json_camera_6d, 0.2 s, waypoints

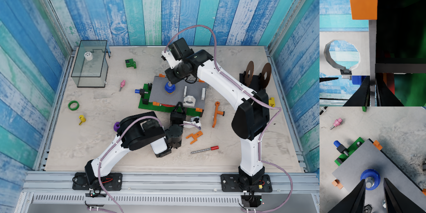R 52 -133 953, -30 6 95, 81 -51 28, 27. L 94 -5 1003, 18 -87 47, 3 48 88, 7. Camera 949, -2 -49 -87
{"right": {"position": [0.052, -0.133, 0.953], "rotation": [-0.502, -0.859, -0.105, 0.813, -0.509, 0.283], "gripper": 0.027}, "left": {"position": [0.094, -0.005, 1.003], "rotation": [0.984, 0.138, -0.112, 0.032, 0.481, 0.876], "gripper": 0.007}}

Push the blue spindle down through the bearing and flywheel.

{"right": {"position": [0.052, -0.133, 0.953], "rotation": [-0.502, -0.859, -0.103, 0.813, -0.509, 0.283], "gripper": 0.026}, "left": {"position": [0.093, 0.019, 0.990], "rotation": [0.979, 0.167, -0.114, 0.018, 0.490, 0.872], "gripper": 0.000}}
